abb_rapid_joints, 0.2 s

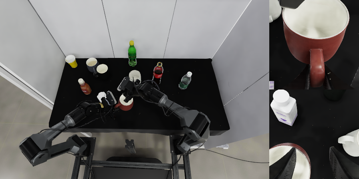R joints 49 93 -80 -1 46 -12, 282 27 203, 40 48 -78, 86 -49 13, 45. L joints -41 63 -40 -20 34 33, 200 88 142, 32 -55 -77, -86 -51 1, 14. Camera -120 -35 977, 47 2 -88, -1 -100 -2
T_ROB_R: MoveAbsJ [49.3,92.6,-80.2,-0.8,45.7,-12.0], vmax, fine, tool0;
T_ROB_R: g_MoveTo 45.4;
T_ROB_L: MoveAbsJ [-40.9,62.6,-40.2,-20.4,34.3,33.3], vmax, fine, tool0;
T_ROB_L: g_MoveTo 13.9;

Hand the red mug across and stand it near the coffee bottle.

T_ROB_R: MoveAbsJ [49.3,93.3,-79.4,-0.8,49.0,-13.3], vmax, fine, tool0;
T_ROB_R: g_MoveTo 45.6;
T_ROB_L: MoveAbsJ [-40.8,62.2,-40.9,-21.2,33.2,33.2], vmax, fine, tool0;
T_ROB_L: g_MoveTo 0.0;
